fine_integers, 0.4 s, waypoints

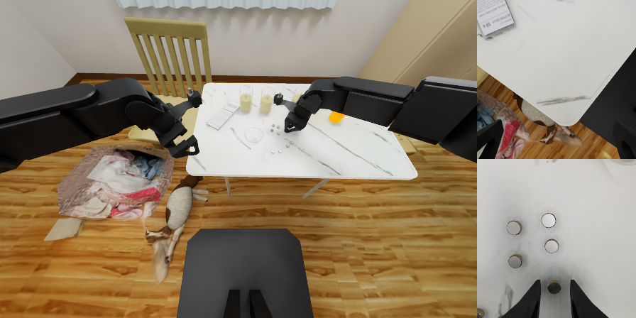R 617 -169 16, 11 19 -97, 86 -50 0, 25. L 484 171 121, 19 -28 -94, -82 -57 0, 99. Base. Camera 218 24 468, 50 0 -87, 0 -100 0
61703,-16922,1641,-26136,-15022,-2954,2526,48353,17112,12090,26101,-13715,4555,9894,0,0,0

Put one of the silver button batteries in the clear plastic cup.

61722,-16958,1428,-26167,-15006,-2895,1283,48366,17114,12103,26107,-13711,4557,9938,0,-1,-1
